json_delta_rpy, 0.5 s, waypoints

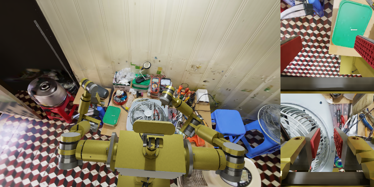R 460 -150 225, 18 -9 -98, -15 -99 6, 25. L 419 431 228, 4 0 -100, 0 -100 0, 83. Camera -167 38 1352, 55 3 -83, 7 -100 0

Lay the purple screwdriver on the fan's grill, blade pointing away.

{"right": {"position": {"x": -2.7, "y": -104.9, "z": -46.2}, "rotation": {"roll": -3.9, "pitch": 8.5, "yaw": -16.2}, "grip": 0.24}, "left": {"rotation": {"roll": 0.0, "pitch": 0.0, "yaw": 0.1}}}
